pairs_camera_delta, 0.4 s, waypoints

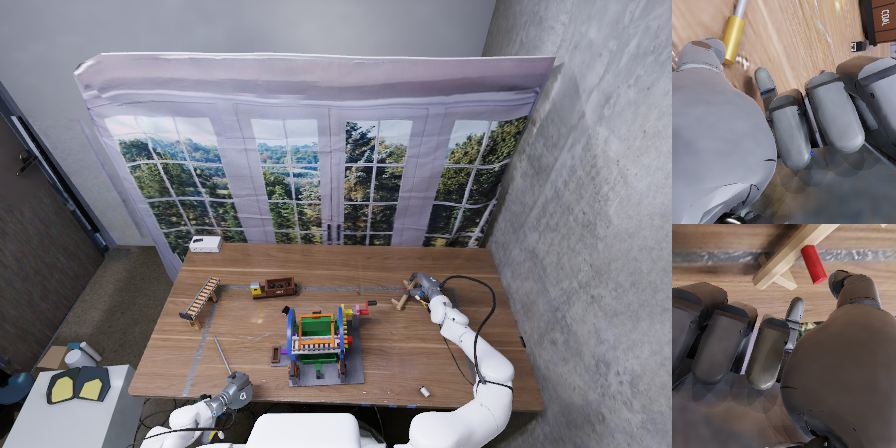R 300 265 1469, -36 47 81, -54 60 -59, 31, tips -73 -141 227, -71 -180 228, -35 -148 128, -15 -150 123, 1 -156 117. L -352 567 1243, -43 -4 90, 83 -40 38, 34, tips -59 149 220, -58 191 221, -27 155 120, -5 155 118, 13 161 109. Camera 1312, -1 -70 -71

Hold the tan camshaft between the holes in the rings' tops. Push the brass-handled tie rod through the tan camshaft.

R: position x=-4 y=+13 z=+17 rotation rx=-0.5 ry=+0.1 rz=+0.8 grip=+2 thumb thumb_x=+0 thumb_y=+0 thumb_z=+0 index index_x=+0 index_y=+1 index_z=+0 middle middle_x=+0 middle_y=+0 middle_z=+0 | L: position x=-6 y=+7 z=+20 rotation rx=-0.2 ry=+0.0 rz=-0.1 grip=+2 thumb thumb_x=+0 thumb_y=+0 thumb_z=+0 middle middle_x=+0 middle_y=+0 middle_z=+0 little little_x=+0 little_y=+0 little_z=+0
